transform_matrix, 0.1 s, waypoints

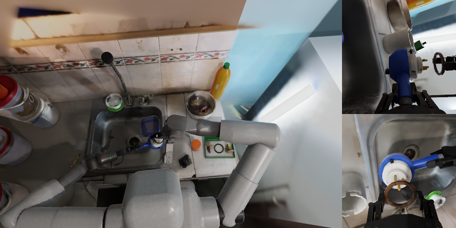R 350 9 350, 15 33 -93, -7 94 32, 59. L 337 120 274, 33 -90 -26, -15 -33 93, 24. Camera 42 -45 1238, 45 -2 -89, -8 -100 -2
right matrix: -0.986 -0.070 0.154 0.350 -0.015 0.944 0.330 0.009 -0.169 0.323 -0.931 0.350; gripper: 0.059
left matrix: 0.931 -0.148 0.334 0.337 0.273 -0.327 -0.905 0.120 0.243 0.933 -0.264 0.274; gripper: 0.024

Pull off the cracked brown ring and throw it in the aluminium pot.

right matrix: -0.961 0.049 0.272 0.428 0.140 0.936 0.324 -0.017 -0.239 0.349 -0.906 0.340; gripper: 0.018
left matrix: 0.931 -0.149 0.332 0.337 0.270 -0.327 -0.906 0.120 0.244 0.933 -0.264 0.274; gripper: 0.000
